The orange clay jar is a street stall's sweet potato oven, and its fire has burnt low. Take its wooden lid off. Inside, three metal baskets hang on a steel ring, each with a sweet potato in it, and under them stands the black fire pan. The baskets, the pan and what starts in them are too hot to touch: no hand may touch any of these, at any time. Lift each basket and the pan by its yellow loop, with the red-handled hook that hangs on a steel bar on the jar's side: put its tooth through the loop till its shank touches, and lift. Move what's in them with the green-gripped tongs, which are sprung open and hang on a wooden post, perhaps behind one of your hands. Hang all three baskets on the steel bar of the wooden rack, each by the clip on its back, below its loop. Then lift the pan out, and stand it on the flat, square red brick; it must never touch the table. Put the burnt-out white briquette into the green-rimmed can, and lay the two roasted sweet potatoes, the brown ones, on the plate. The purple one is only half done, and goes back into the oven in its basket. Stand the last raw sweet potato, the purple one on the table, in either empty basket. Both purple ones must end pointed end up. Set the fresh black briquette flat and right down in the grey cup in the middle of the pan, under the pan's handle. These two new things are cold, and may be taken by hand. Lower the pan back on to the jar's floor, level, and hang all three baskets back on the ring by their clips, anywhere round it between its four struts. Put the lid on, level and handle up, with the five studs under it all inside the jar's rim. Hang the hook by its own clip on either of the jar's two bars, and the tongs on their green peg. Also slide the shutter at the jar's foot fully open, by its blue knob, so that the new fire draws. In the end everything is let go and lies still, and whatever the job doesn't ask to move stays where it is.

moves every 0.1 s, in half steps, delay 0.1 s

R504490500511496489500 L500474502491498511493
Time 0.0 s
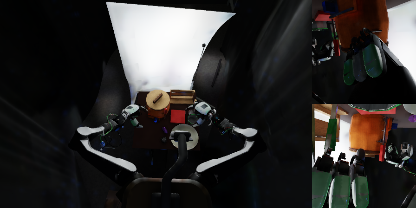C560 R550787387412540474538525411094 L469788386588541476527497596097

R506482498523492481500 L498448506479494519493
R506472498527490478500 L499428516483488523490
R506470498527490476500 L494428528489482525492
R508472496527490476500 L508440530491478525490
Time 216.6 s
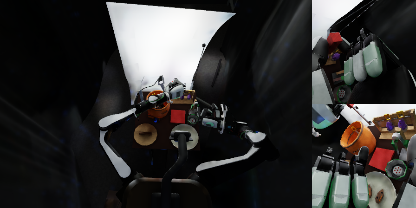C560 R568753386499564577598486513071 L523748430502568573599491506014

L559512509497512512490
L558516505495512512490
L556518507497510512490
L552514505497508510490
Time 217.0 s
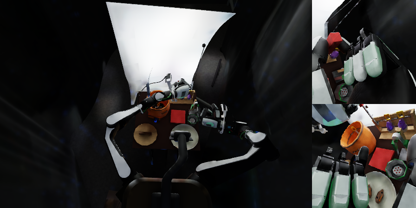C560 R568753386499564577598486513071 L532752432501571571600500499014

L536506502498506506490
L530504502498504504490
L524504503498504506490
L522504505498502506490
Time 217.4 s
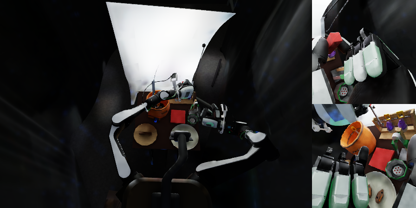C560 R568753386499564577598486513071 L537754432499572569600505496014

L522502503498502504490
L520500501
L512496505
L507494510
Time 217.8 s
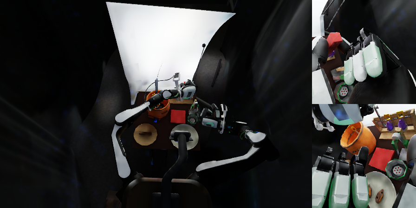C560 R568753386499564577598486513071 L540755433499573569600507494014

L503494512
L503494510
L502494506
L502494504
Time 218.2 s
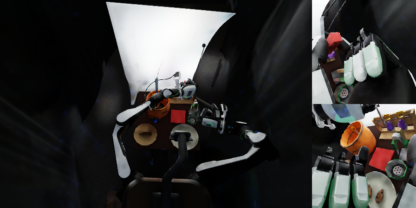C560 R568753386499564577598486513071 L540755434498573569600507495014

L502494504
L502494502
L502496502
L502496502
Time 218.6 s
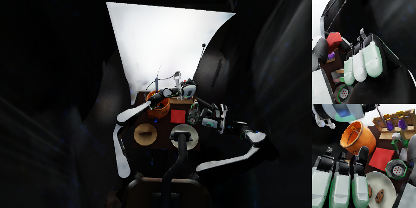C560 R568753386499564577598486513071 L540755435499573569600507494014

L500496502
L500496500
hold
hold
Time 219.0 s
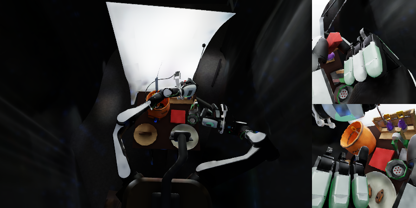C560 R568753386499564577598486513071 L541754435499573569600507495014

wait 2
L500500506500502502490
L501500512
L499502518
L501502518
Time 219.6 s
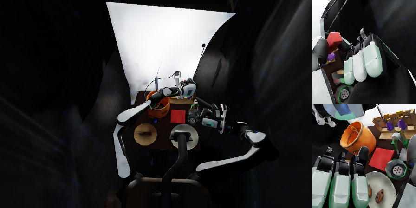C560 R568753386499564577598486513071 L540754437499572569600508494014

L503502516498500500490
L505502514
L505500512
L505500512
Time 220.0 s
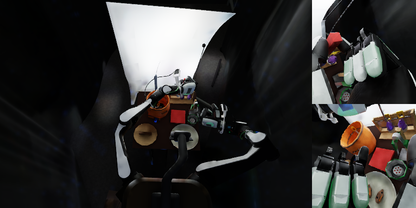C560 R568753386499564577598486513071 L540754440499573568600508494014

L505500510
L504500508
L504500504
L502500504
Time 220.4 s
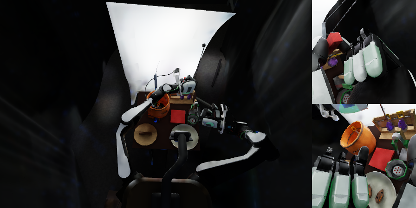C560 R568753386499564577598486513071 L541754441499573568600507494014

hold
hold
hold
hold
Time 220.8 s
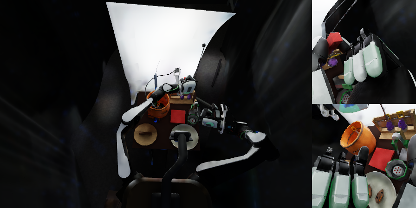C560 R568753386499564577598486513071 L541754442499573568600507494014

L498492502
L496486502
L496476502
L496470502
L497468490
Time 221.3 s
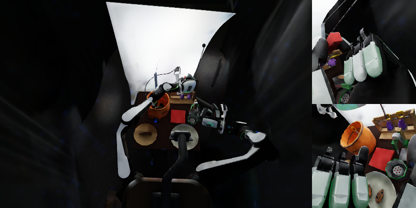C560 R568753386499564577598486513071 L541751442499573568599508494014

L497468480
L498466468
L494466462
L480452469502502500490
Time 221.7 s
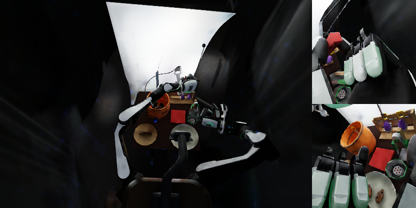C560 R568753386499564577598486513071 L541746436499574567599508494014

L469438480502506500490
L446416493502512498490
L428404504502514498490
L412412507502514498490
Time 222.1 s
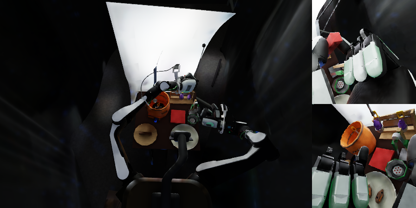C560 R568753386499564577598486513071 L535732432505573568598508484014

L406426507500514498490
L404460506498514498490
L404482508498512500490
L414498507496510500490
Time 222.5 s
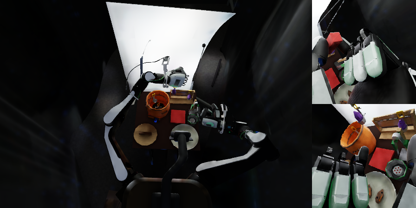C560 R568753386499564577598486513071 L520722432513572568596508472014

L416506505496508500490
L416510503498508498490
L428510500498508498490
L436522502498504498490
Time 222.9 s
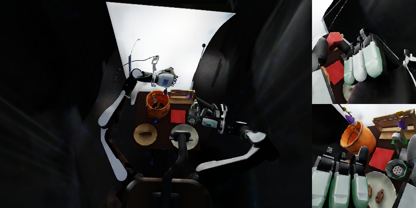C560 R568753386499564577598486513071 L507723432518573566593508465014

L448526503498504500490
L460528500
L476530499
L490526499
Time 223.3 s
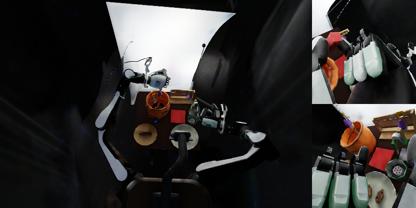C560 R568753386499564577598486513071 L500727432519573565593508463014

L496526498
L498522498
L498516500
L498514500
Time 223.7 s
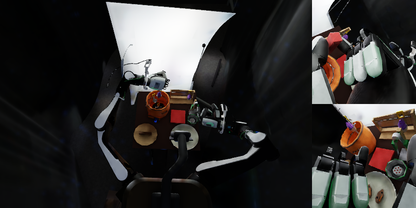C560 R568753386499564577598486513071 L500731432519574565592508463014

L498514500
L498514498
L498512498
L498508500
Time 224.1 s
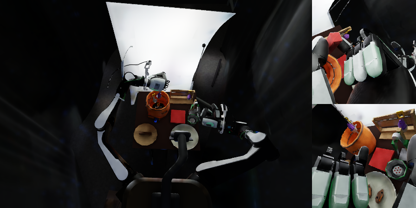C560 R568753386499564577598486513071 L500734432519574565593508463014

L498506500
L500506500
L498504500
hold
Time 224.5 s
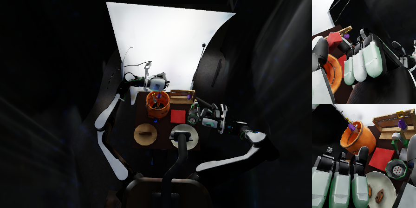C560 R568753386499564577598486513071 L500734432519574565593508463014

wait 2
L496520500500498496490
L494540500500496496490
L490556501496494498490
L486560501496494498490
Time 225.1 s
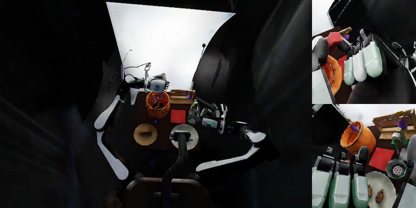C560 R568753386499564577598486513071 L500740432520573565593506465014

L494544506496494498490
L501534512
L509522516
L511518517
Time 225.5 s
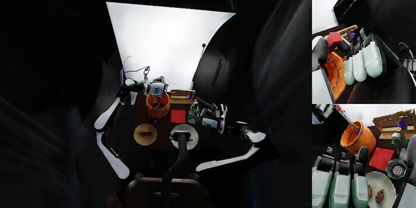C560 R568753386499564577598486513071 L498747434519574565595504468014

L513518511
L512520505
L508522502
L504522502
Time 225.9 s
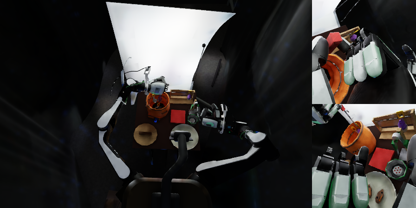C560 R568753386499564577598486513071 L499750436519574565595504468014

L502514500
L502514500
L502516498
L502518500
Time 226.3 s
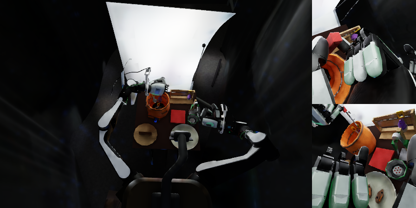C560 R568753386499564577598486513071 L499752436519574565594504467014

L502514500
L502510500
L502508500
L502508500
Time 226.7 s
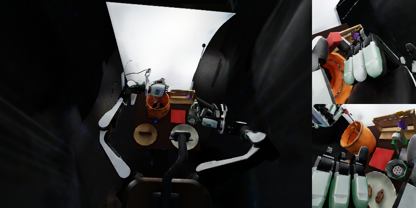C560 R568753386499564577598486513071 L499754436519574565594504467014

L502506500
L502504500
hold
hold
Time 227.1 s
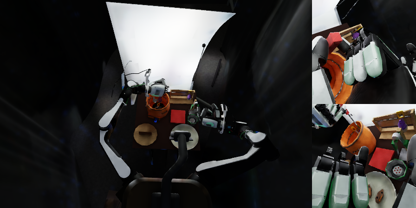C560 R568753386499564577598486513071 L500755436519574564594504467014

hold
L496498494
L489492489
L489492483
L485494483
L483476481
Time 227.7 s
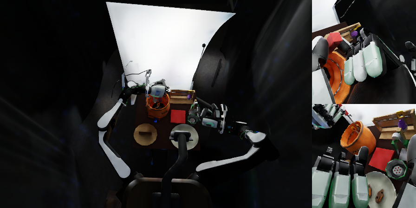C560 R568753386499564577598486513071 L500754433520574565594504466014

L483454479
L507434488
L530428496
L556448501502496500490
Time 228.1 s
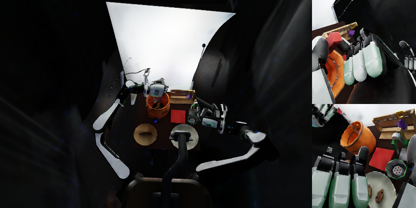C560 R568753386499564577598486513071 L499745432518575564595505469014

L580466499502496500490
L588478497502498500490
L590488495500496502490
L588492497500494502490
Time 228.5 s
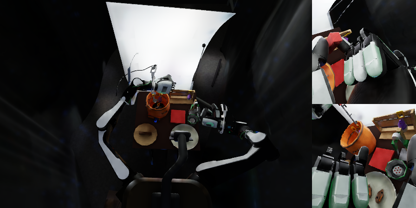C560 R568753386499564577598486513071 L511741432514575564596505474014

L592494495502494502490
L568496492
L568502492502498500490
L574510496502494500490
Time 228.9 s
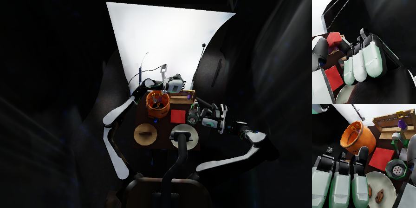C560 R568753386499564577598486513071 L525740432511575565597505477013

L578514501502490502490
L586524495502492502490
L588532491502492502490
L582538491502492500490
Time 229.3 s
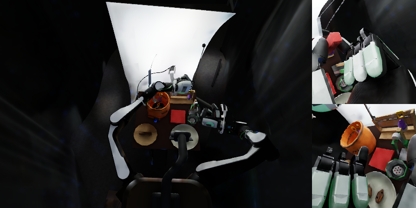C560 R568753386499564577598486513071 L537744433505574567599506487013

L558526493
L548526491500498502490
L542526496500496502490
L538526498502494500490
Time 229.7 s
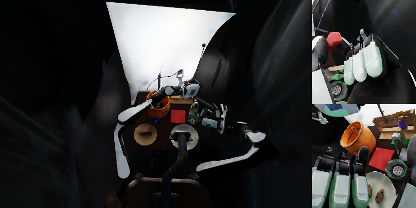C560 R568753386499564577598486513071 L547750432502574567599506490013

L532524496
L526516492500498500490
L520512497
L516508503502498500490
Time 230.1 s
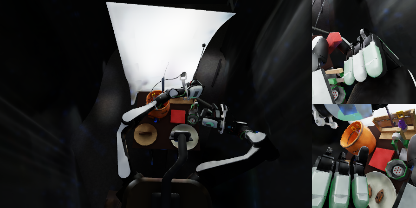C560 R568753386499564577598486513071 L551754432501574567599506492013

L514510503502496500490
L512508499
L510500501
L506496508
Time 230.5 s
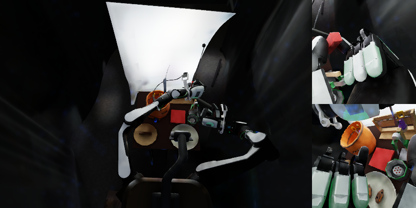C560 R568753386499564577598486513071 L553755432500574568600506493013

L501494512
L501492510
L502494506
L502496504
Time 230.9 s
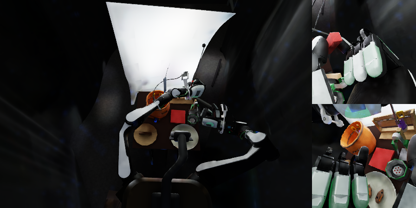C560 R568753386499564577598486513071 L553754434500574568600506494013

hold
hold
hold
hold
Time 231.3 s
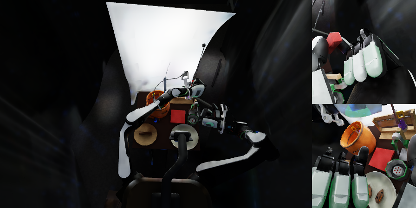C560 R568753386499564577598486513071 L553754434500574568600506494013

L500498506
L501500512
L501500514
L501502514502500500490
L503500514
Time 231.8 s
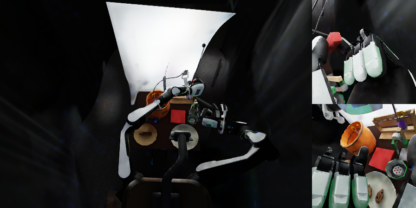C560 R568753386499564577598486513071 L553754437500573569600506493013

L503502514
L503504512
L503502512
L503502510
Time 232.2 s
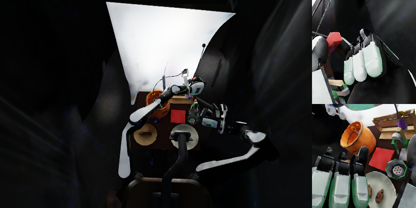C560 R568753386499564577598486513071 L554754440500573569600506494013

L502502508
L502502506
L502502504
hold
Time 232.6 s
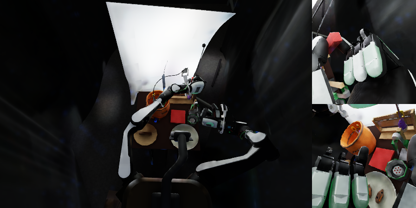C560 R568753386499564577598486513071 L554754441500573569600506493013

hold
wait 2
L500494500
L500486502
L500474502
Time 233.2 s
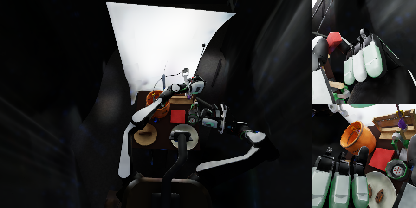C560 R568753386499564577598486513071 L554754441500573568600506493013

L500468500
L498466492
L495468482
L494466470
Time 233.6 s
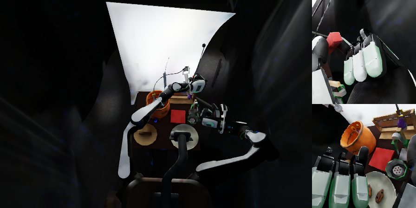C560 R568753386499564577598486513071 L555749438500574568600506493013

L488466469
L474470473501498490490
L461478480501494482490
L444494493500486472490
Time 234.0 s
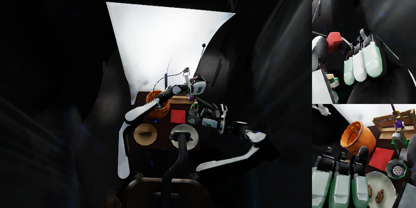C560 R568753386499564577598486513071 L553744432504574567600500493013

L432508502500480468490
L430520502494470472490
L434524500491464477490
L459512492495462488490
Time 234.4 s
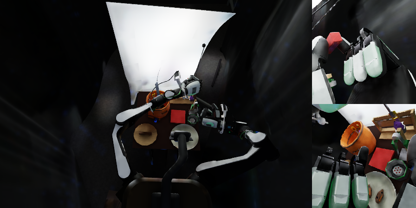C560 R568753386499564577598486513071 L543745432507574567598481511013

L479502485496462498490
L499502480487464511490
L515498477483468517490
L527484480487472521490
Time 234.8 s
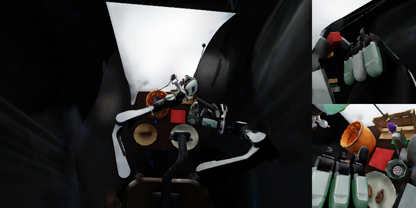C560 R568753386499564577598486513071 L537746431484576563592488538013

L531476484491474523490
L525474485495474520490
L517474485497472518490
L495460484499470512490
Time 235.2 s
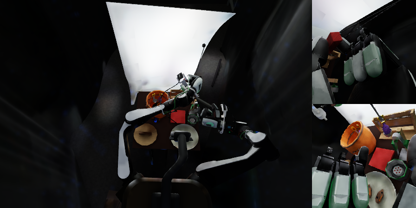C560 R568753386499564577598486513071 L539743430461575554583504555013

L473446484500466508490
L445426487502464504490
L423414490504462502490
L417426493504466500490
